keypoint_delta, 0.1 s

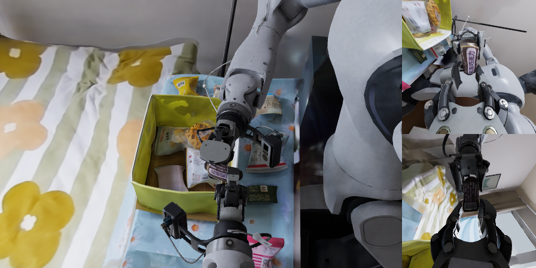R 24 628 429, -29 -15 -94, -4 -99 16, 37. L 60 623 400, 9 15 98, -4 -99 15, 31. Camera 923, 0 77 63, 100 0 0

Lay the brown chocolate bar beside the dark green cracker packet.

R500500500500496501500506500 L500498490499479503500522497
